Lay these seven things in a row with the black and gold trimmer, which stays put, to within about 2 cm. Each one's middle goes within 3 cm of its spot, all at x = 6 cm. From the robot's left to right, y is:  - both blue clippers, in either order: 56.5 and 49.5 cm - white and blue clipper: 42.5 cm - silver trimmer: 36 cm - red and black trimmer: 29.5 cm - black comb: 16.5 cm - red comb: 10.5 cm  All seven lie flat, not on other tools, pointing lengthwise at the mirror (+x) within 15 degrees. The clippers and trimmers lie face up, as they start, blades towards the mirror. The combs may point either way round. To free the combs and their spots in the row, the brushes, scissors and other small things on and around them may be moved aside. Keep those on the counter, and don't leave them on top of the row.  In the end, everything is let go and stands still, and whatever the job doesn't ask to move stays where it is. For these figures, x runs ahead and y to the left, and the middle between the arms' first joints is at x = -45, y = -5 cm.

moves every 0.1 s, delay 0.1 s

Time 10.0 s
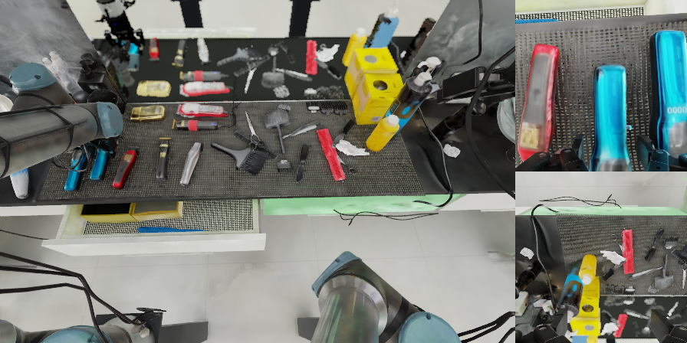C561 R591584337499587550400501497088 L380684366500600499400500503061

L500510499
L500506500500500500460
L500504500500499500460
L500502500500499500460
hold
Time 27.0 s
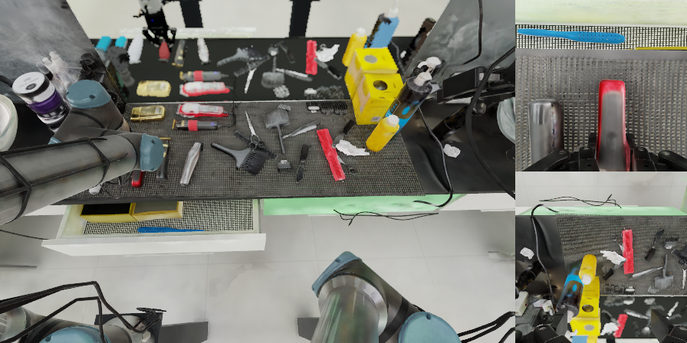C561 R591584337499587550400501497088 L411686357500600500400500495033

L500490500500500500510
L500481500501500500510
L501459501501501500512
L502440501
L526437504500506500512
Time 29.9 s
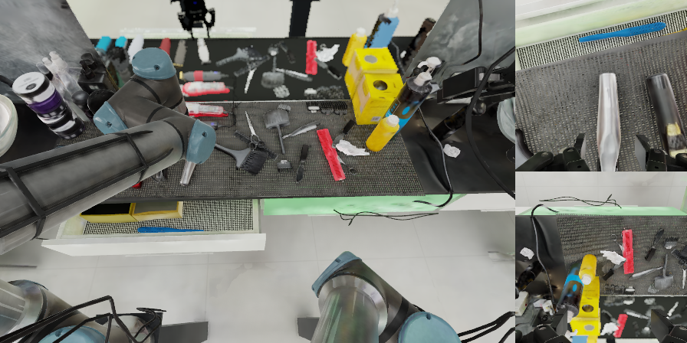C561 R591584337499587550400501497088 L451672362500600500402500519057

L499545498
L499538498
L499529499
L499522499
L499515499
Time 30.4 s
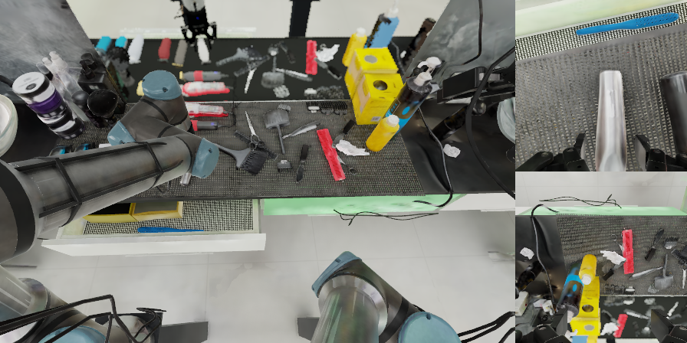C561 R591584337499587550400501497088 L451683361500600500402500518057

L499511499
L499507498499499500460
L499504498499498500460
L499503498500498500460
L499502499
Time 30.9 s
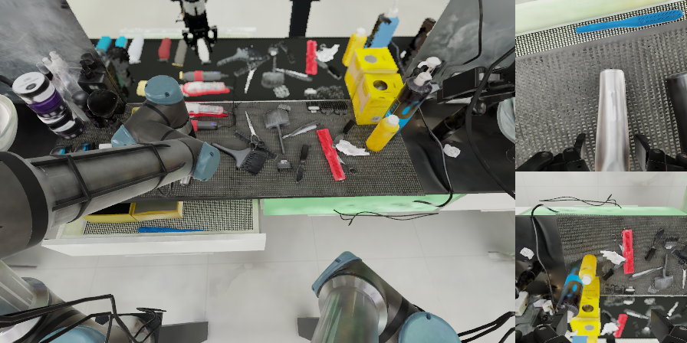C561 R591584337499587550400501497088 L451686361500600500402500518050

L499501499500499500460
L499501499500500500464
L497498497500500500464
L498498497500500500464
L498498497
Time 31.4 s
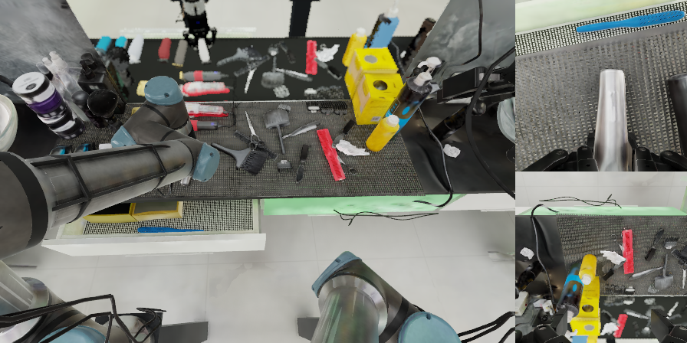C561 R591584337499587550400501497088 L451686361500600500401500517036

L498498498
L499498499
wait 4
L500495500
L500491500
L500478501
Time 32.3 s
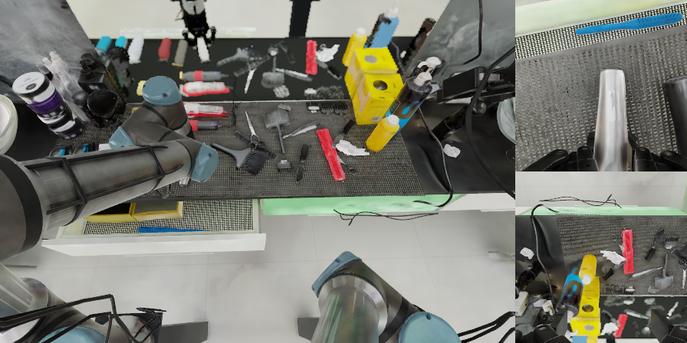C561 R591584337499587550400501497088 L450685360500600500401500517036

L501467501
L494447501
L487431501500499500490
L459438499500496500490
L434450497500493500490
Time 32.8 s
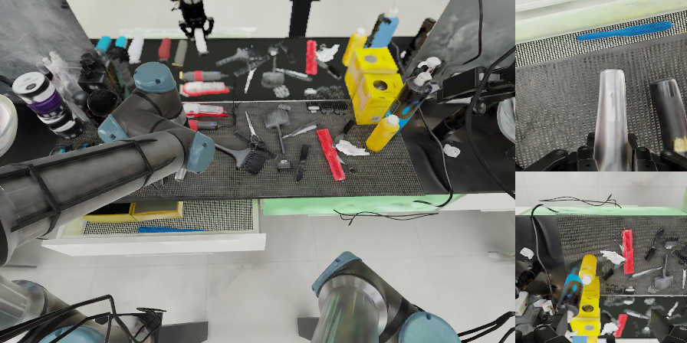C561 R591584337499587550400501497088 L448672360500600500401500516036

L411468495500490500490
L397482493500488500490
L389491493500487500490
L385497491500486500490
L393515491500488500490
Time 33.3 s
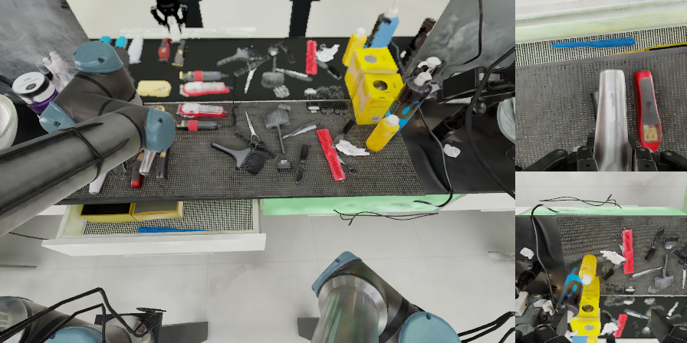C561 R591584337499587550400501497088 L423664359500600500400500507036

L402531492500489500490
L430546494500492500490
L454556496500495500490
L475553497
L488547499
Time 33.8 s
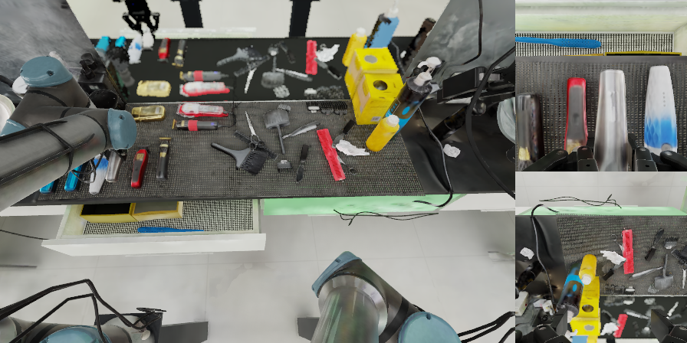C561 R591584337499587550400501497088 L397674357500600500400500496036

L494537499
L498528500
L499519500
L500512500
L500507500
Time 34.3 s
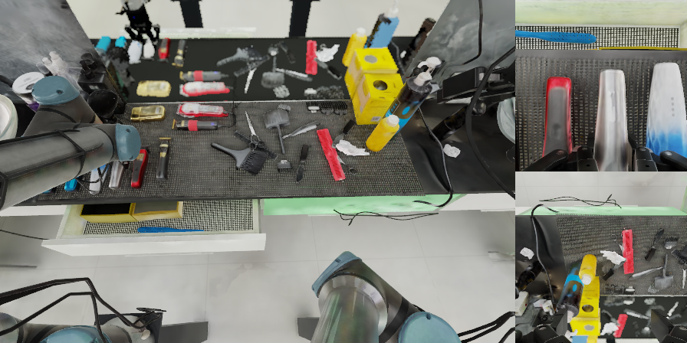C561 R591584337499587550400501497088 L396683356500600500400500496036

L500504500
L500503500
hold
hold
hold
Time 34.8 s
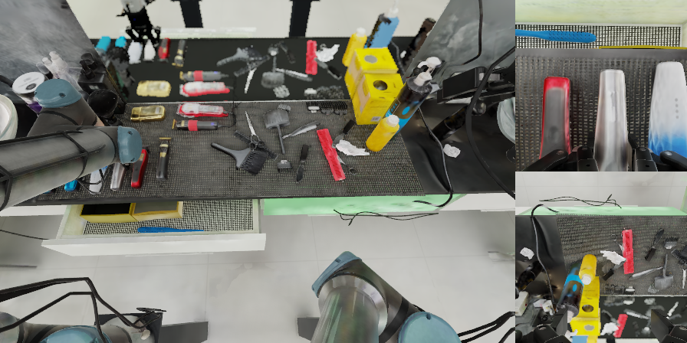C561 R591584337499587550400501497088 L396685356500600500400500496036

hold
hold
R495505504 L500498500500500500514
R489510507499500500500 L500498500500500500510
R475524517497499500487 L500490500500500500510
R462537525496498500487 L500482501500500500510
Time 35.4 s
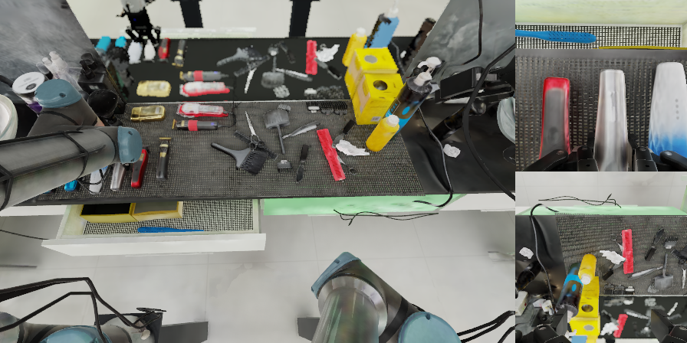C561 R590586338499587549400501497088 L396685356500600500400500496036

R448550534494497499476 L500461501500500500510
R438560540492497499476 L499443500
R430567545490496499476 L491427488505500500500
R426571547489496498477 L483417476509500500500
R423573548487495498475 L473415460515500501500
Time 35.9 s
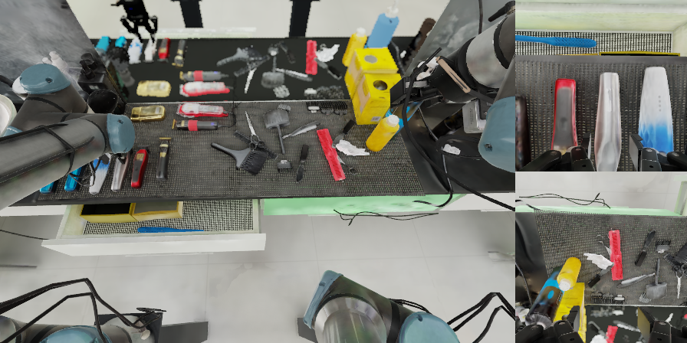C561 R573602349498591542400501493064 L395670355500600502400500496046

R422574548487494498476 L465417448519500501500
R422574548486494498476 L460420439522500501500
R422573549486494498477 L457423434523500501500
R422573549485494498488 L459430437521500501500
R422574549485494498489 L463437441518500501500
